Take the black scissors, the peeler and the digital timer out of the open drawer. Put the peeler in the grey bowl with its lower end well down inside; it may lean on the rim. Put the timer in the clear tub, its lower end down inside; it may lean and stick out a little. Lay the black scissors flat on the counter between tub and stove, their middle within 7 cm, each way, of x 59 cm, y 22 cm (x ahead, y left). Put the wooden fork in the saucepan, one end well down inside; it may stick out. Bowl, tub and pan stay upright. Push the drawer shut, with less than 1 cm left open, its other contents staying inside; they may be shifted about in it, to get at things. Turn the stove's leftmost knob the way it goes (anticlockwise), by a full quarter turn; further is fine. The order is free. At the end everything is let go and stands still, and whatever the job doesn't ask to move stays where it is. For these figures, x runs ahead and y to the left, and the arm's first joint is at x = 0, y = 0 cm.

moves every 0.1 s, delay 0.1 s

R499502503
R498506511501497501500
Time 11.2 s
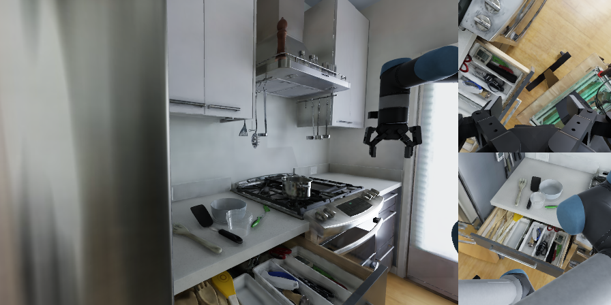C504 R635519403501600502594500465085

R495513522502493501500
R492523536504488502500
R488533549506483503500
R484544560507478503500
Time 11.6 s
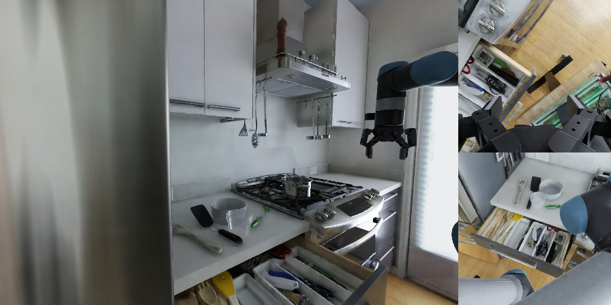C504 R634521408500600504595501469085

R480554568509474503500
R477562572510471503500
R473570572511468503500
R470575570512466503500
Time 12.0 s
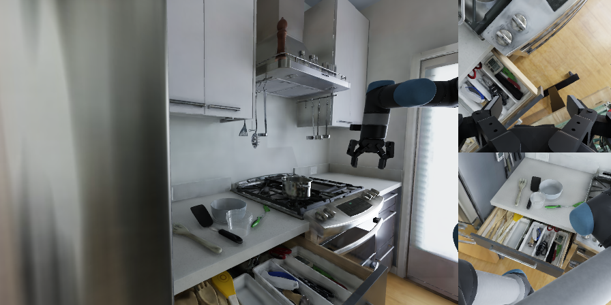C504 R630533424496599511599505489085

R468579565513465502500
R466580558513465502500
R466579550513466501500
R467576541513467501500
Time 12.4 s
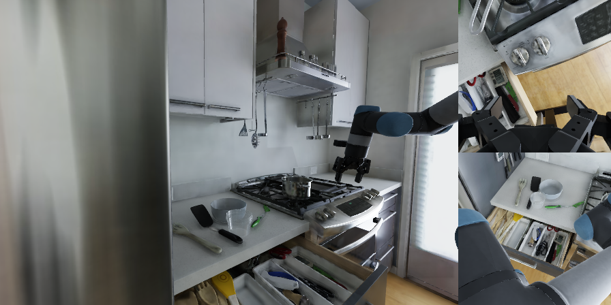C504 R622550441489598519598507518085

R468572532513469500500
R471565524512472500500
R474556517511476500500
R479546510509480499500
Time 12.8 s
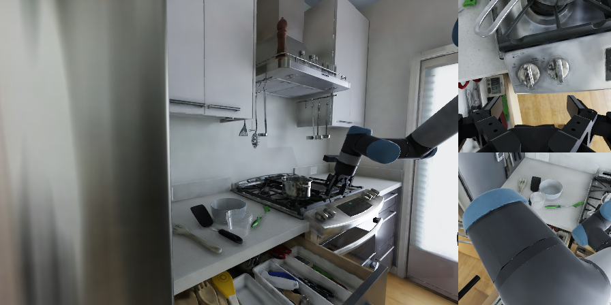C504 R616565450484595526591504541085

R484534505506485499500
R490522502504490500500
R494514500502494500500
R496508498
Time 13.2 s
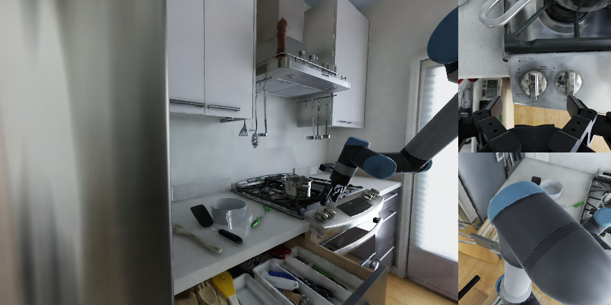C504 R611575453480593530583500556085

R498505498
R499504497
R499503497
R499503497
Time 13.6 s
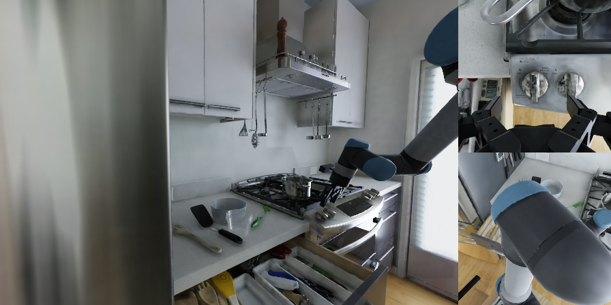C504 R611577453479593531582500557085

R499502498
hold
hold
hold
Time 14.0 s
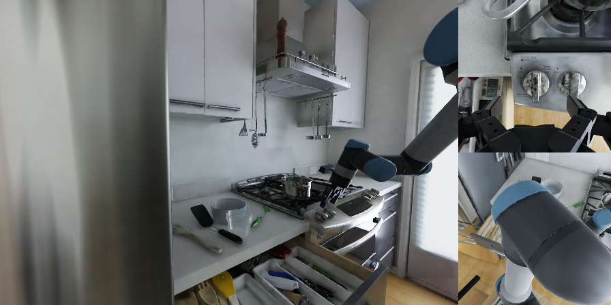C504 R610577452479593530582500557085

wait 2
R500504502500501500460
R499507504500501500460
R499510505500501500460
R498512506
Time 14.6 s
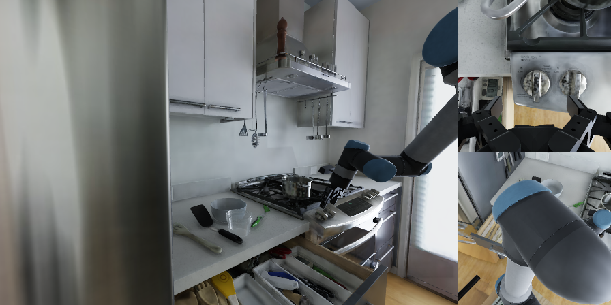C504 R610578453479593530582500557080

R498512506500500500460
R498511506500500500470
R498510506500500500484
R499508506500500500485
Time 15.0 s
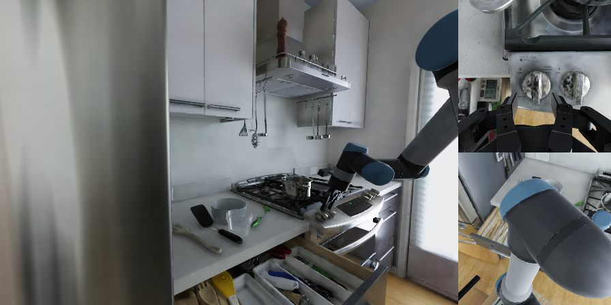C504 R610581454479593530582501557041

R499507506500500500492
R499506505
R499506505
R499505504
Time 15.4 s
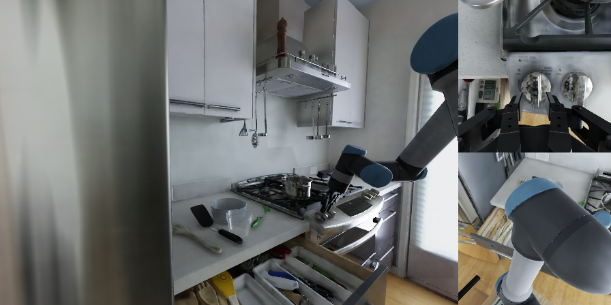C504 R609583454479593529582501557030

R499505504
R499504504501500500489
R499503504501500500489
R499503504501500500489
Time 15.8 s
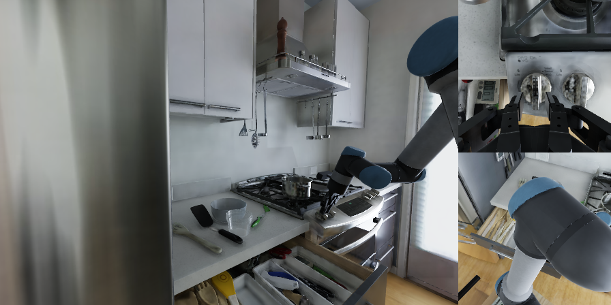C504 R609585455479593529582501557030

R499503503
R499503503
R499503503
R500503503
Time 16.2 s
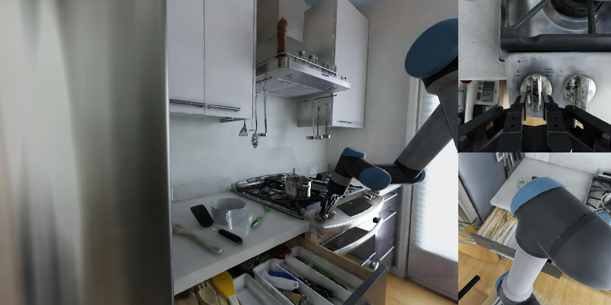C504 R609586455479593530582501557019

R500503503
R500502503
R499502504
R499502504
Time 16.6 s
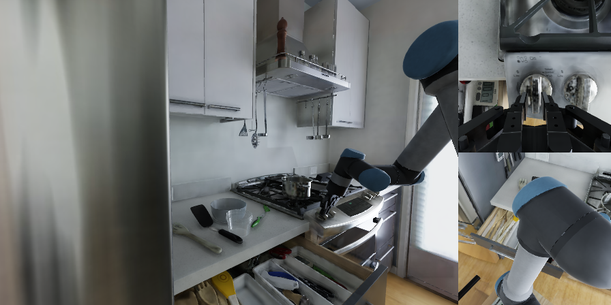C504 R609587456479593530582501557019

R499502503
R500501503
R500500502
R500500502
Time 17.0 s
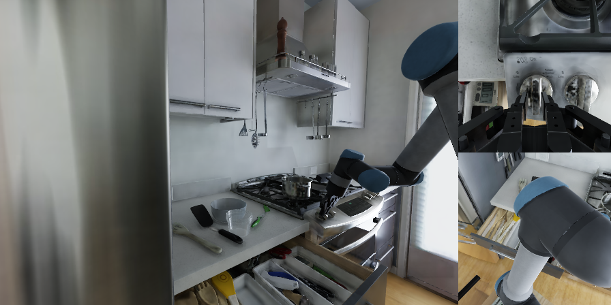C504 R608588456479593530582501557019

R500499502
R500499502
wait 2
R500500500505478493500
R500500500510456485500
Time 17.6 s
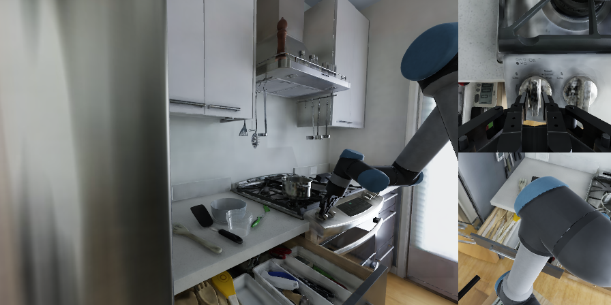C504 R608587456479593530582500557019

R500500500514436479500
R500500500517422474500
R500500499519415472500
R500501499520411471500
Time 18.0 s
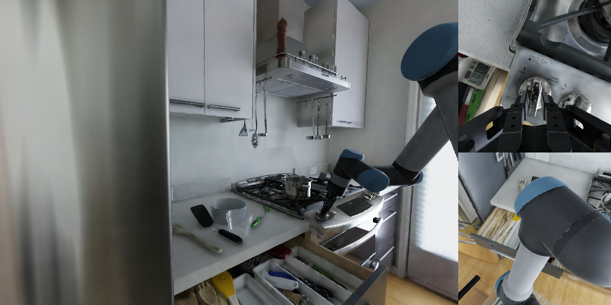C504 R608587457479593530548483586019

R499501499520407470500
R499501498521404469500
R499501498521401468500
R499501498522398467500
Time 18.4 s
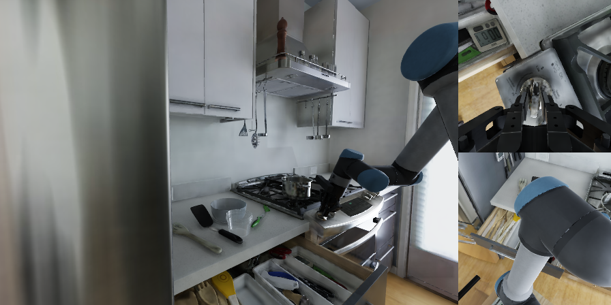C504 R608587457479593531481466592019

R500501498518417473500
R500501498514435479500
R500501498509454485500
R500501498505472491500
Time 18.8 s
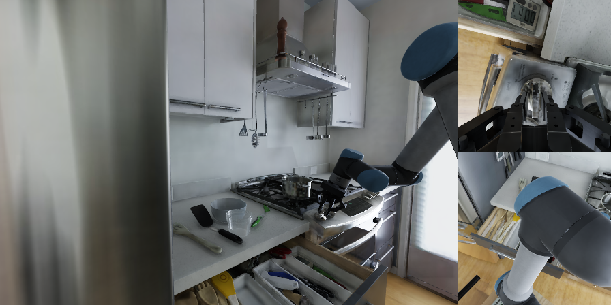C504 R608587457479593531426465557019

R500502498502486495500
R500501498501493498500
R500501498500497499500
R500501498
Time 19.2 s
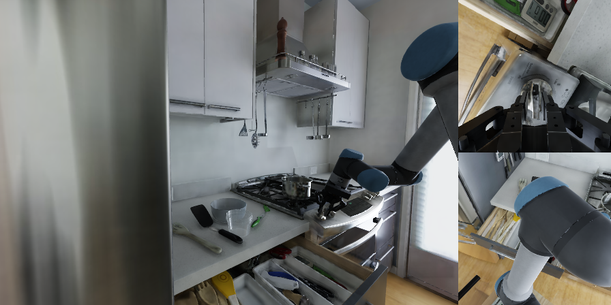C504 R608587457479593530415468542019

R500501498
R500501498
R500501498
R500501498
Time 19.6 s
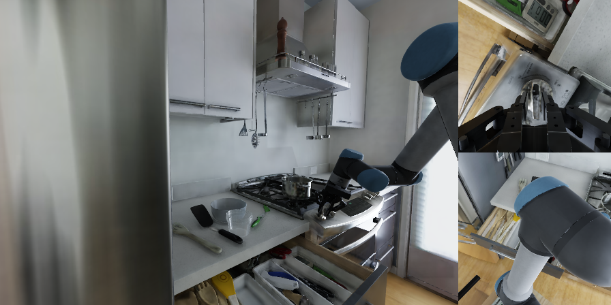C504 R608587457479593530414468540019

hold
R501495497500500500515
R503490495500500500515
R504484493500500500515
R505480493500501500515
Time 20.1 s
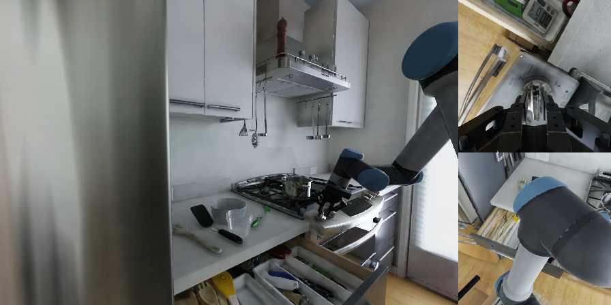C504 R608587456479593530414468540019

R506477493500501500506
R506476494
R505480495
R507481494
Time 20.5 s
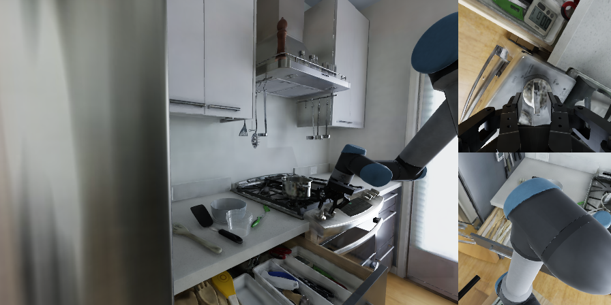C504 R609582454479593529414468541034

R508482492
R510482489
R511482488
R509485490
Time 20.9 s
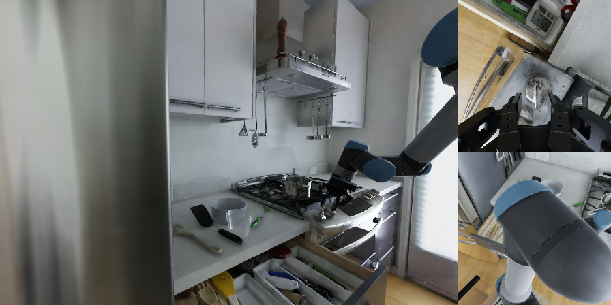C504 R611578452479593529414468541034

R509485489
R510485489
R510484488
R511483487
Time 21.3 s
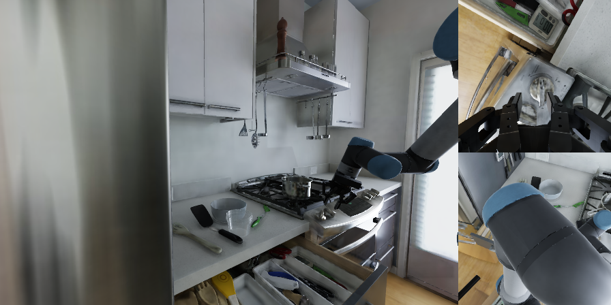C504 R613575449479593529414468541034

R509485489
R507489493
R505492496
R503495499
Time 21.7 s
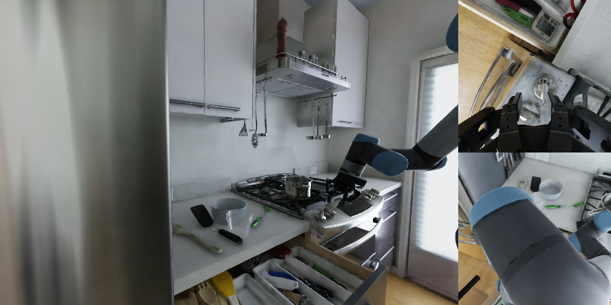C504 R615572446479593529414468541034

R502497500
R502497501
R502498501
R501498501
R501498501
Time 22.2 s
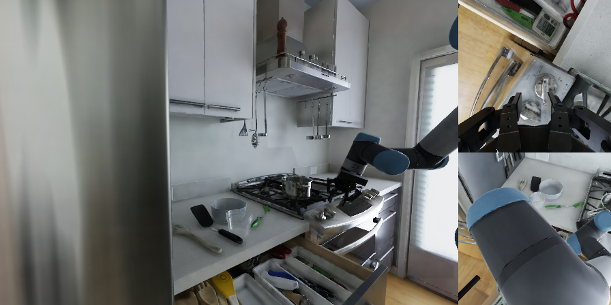C504 R615571446479593529414468541034

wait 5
R496504498499501501500
R487515491496503503500
R473530479491507506500
R458549464485511509500
R444565447479515511500
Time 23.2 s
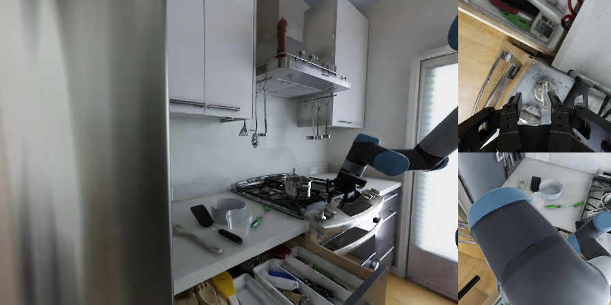C504 R613573444478594528417467544034

R435577430474519512500
R447563440479516509500
R446567429476518508500
R447568418473519506500
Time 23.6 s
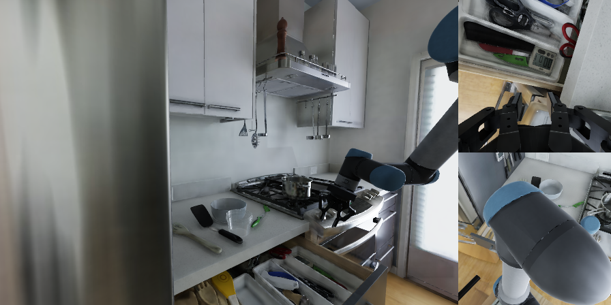C504 R601587433473595516425469559034

R447572406470522505500
R459557423476517503500
R463554420475517501500
R470547422477516499500
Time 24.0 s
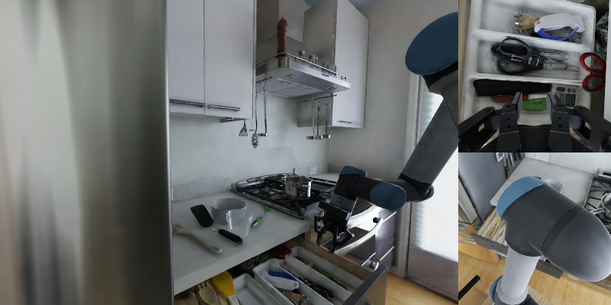C504 R588604412469595499439481577034

R474542426479515498500
R481534439483512498500
R488523457488508498500
R493514473492505499500
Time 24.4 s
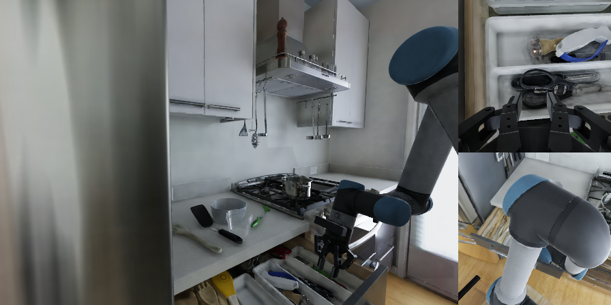C504 R582614395468594487449495586034

R496508485496502500500
R498505491
R499503495
R500503496
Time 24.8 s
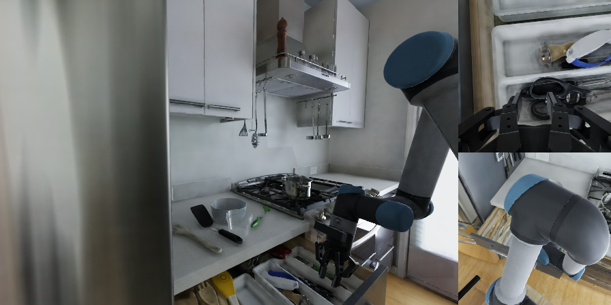C504 R580616391468593483452499588034

R500502497
R500501498
hold
hold
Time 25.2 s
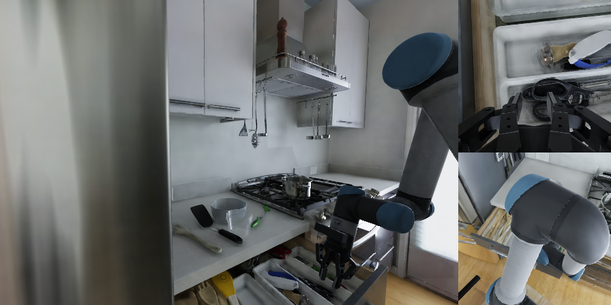C504 R580617390468593483452500588034

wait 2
R499505500500499499500
R498509500
R497512499500498499500
R496514500500497500500
R496514500500497500500
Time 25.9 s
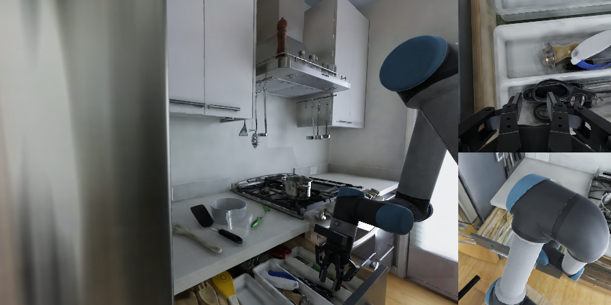C504 R580619390469593482451500587034

R496513500500497500500
R497511500
R497510500
R497509500
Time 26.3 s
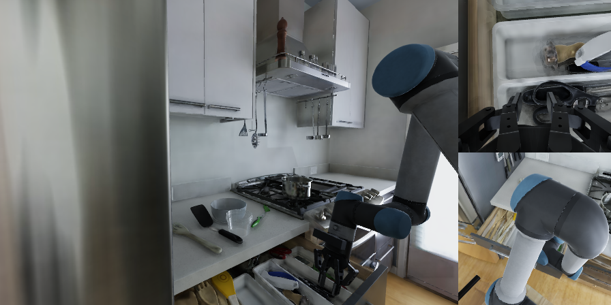C504 R579622389469593481449501586034

R497508500
R497508500
R497507501
R497507501
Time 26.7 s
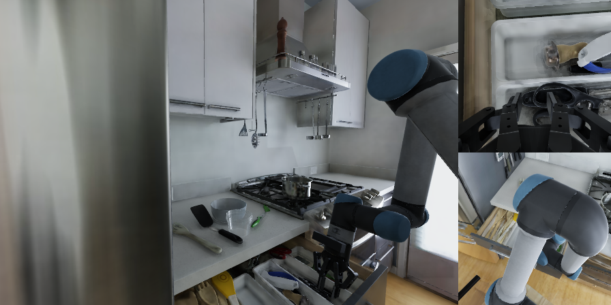C504 R579624389470593481448501586034

R498506501
R498505501
R498505501
R498504501
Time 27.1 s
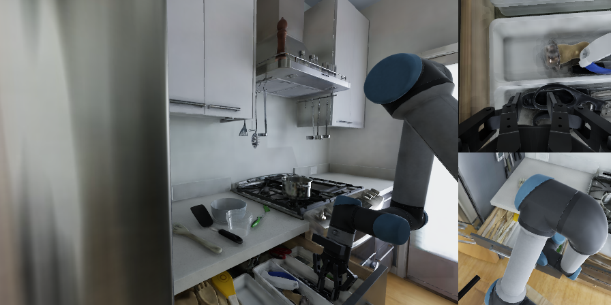C504 R578625389470593481448501586034

R498504501
R498504501
R498504501
R498504501
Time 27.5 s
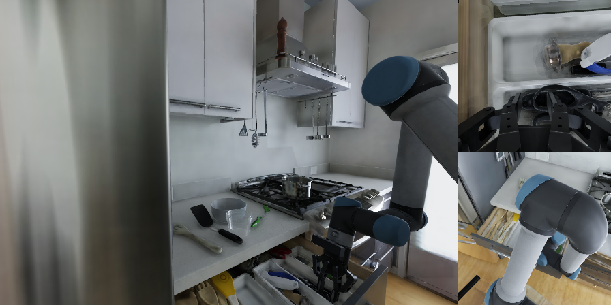C504 R578626388470593481448501586034

R498504501
R498504501
R498504501
R498504501
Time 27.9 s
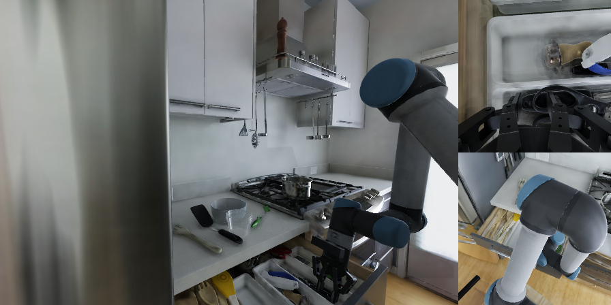C504 R578627388470593481448501586034

R498503501
R498503501
R499502501
R499501501
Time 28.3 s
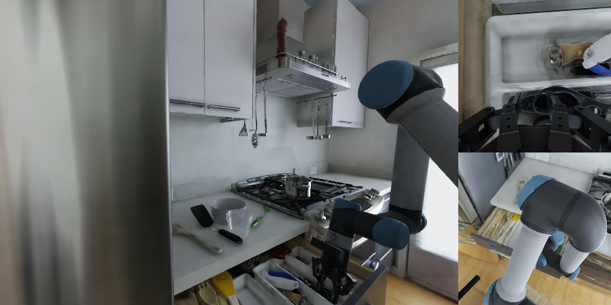C504 R577628388470593481448501586034

hold
hold
hold
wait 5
R500500500500500500466
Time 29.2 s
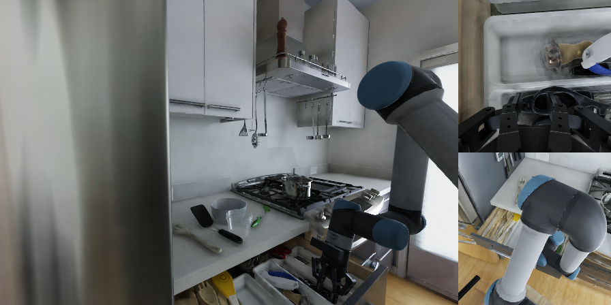C504 R577628388470593481449500586034

R500500500500500500466
R500500500500500500466
hold
R500500500500500500476
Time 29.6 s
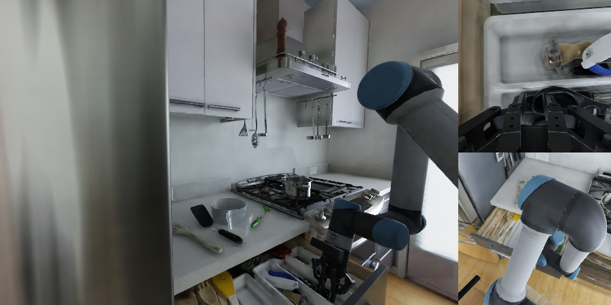C504 R577628388470593481449500586023

R500500500500500500488
R500494500500500500488
R500488500500500500488
R500482500
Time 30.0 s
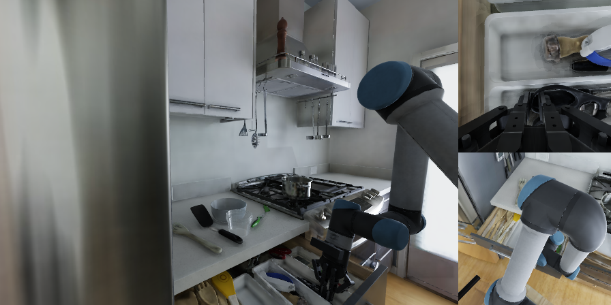C504 R577628388470593481449500586012

R500477500
R500477500
R503479496
R506482491
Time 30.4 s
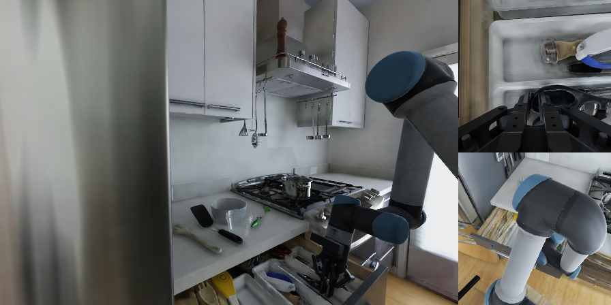C504 R577624388470593481449500586012

R509484487
R511486484
R513486483
R512487484
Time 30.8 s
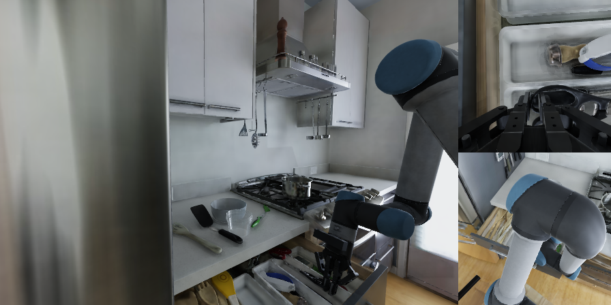C504 R578620386470593481448500586012

R510484488
R507481493
R504478496
R503476498
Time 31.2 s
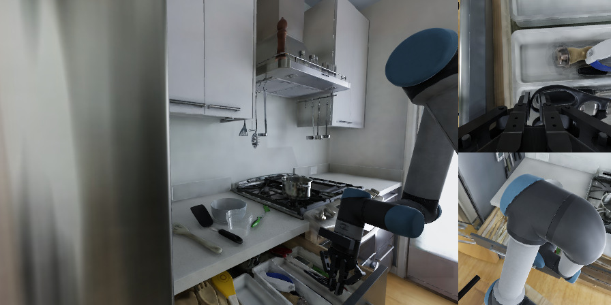C504 R581617382470593481448500586012

R502475500
R502474500
R501474500
R501477501
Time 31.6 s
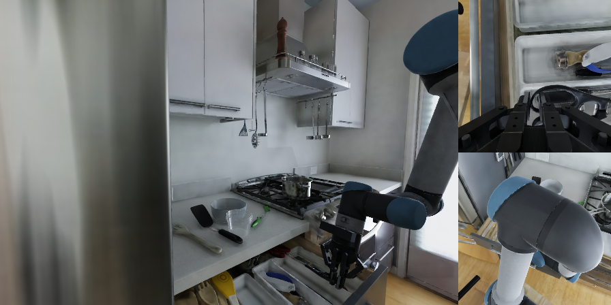C504 R581611382470593481448501586012

R501477501
R501477501
R501476501
R501475501
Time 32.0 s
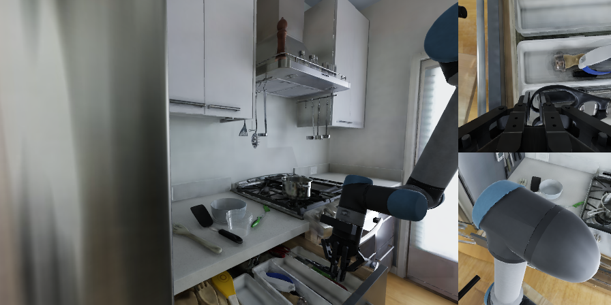C504 R581606382470593481448501586012

R501474502
R501473502
R501473502
R501476502
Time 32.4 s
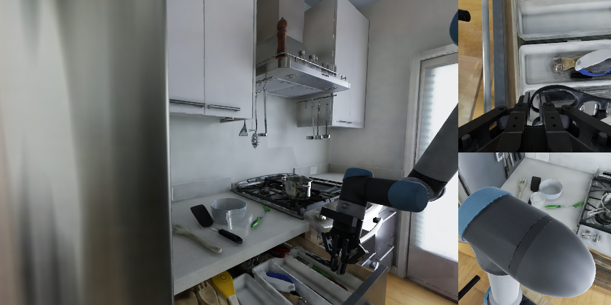C504 R581600382470593481448501586012

R501477502
R500476502
R500476502
R500475502
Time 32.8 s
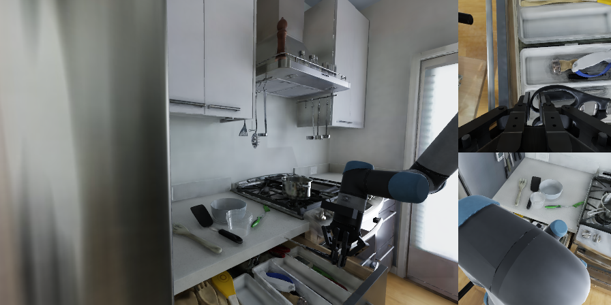C504 R581594382470593481448501586012

R501474501
R501474501
R501473501
R501476501
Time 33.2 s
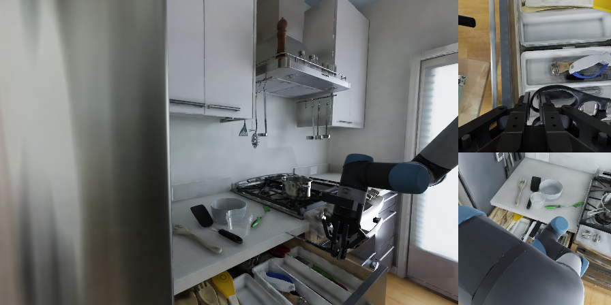C504 R581589382470593481448501586012

R501482501
R501488501
R500493502
R500496502
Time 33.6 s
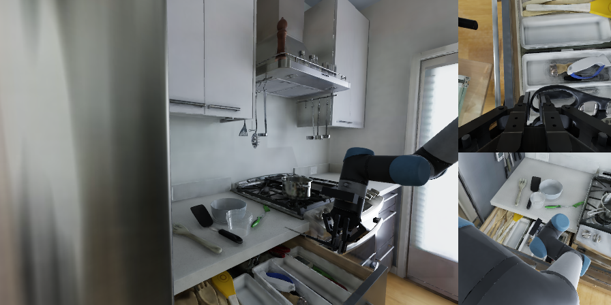C504 R581584382470593481448501586012

R500498502
hold
hold
hold
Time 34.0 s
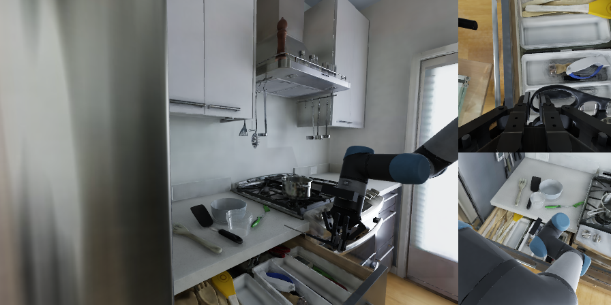C504 R581583382470593481449500586012

hold
R500501501
R498500506499502499490
R495500512498506497490
R490499521497510494490
R486499530496515492490
R480499538496519489490
R475500545496522488490
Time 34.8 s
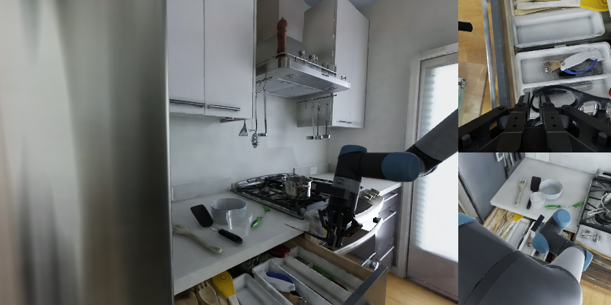C504 R579583387472594482455504589012

R470501551496526486490
R465503555496529485490
R461505558497531484490
R456507559498533484490
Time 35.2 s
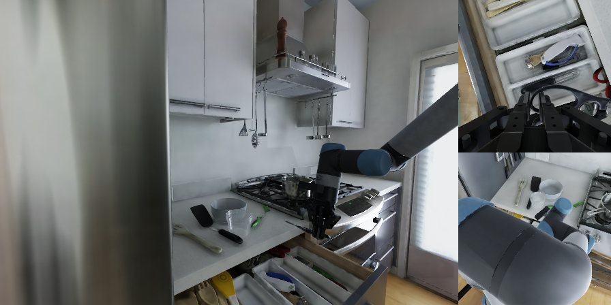C504 R573583400479596484475510596012

R452510559499534484490
R449512557500535484490
R447515555501535485490
R446517551502535486490
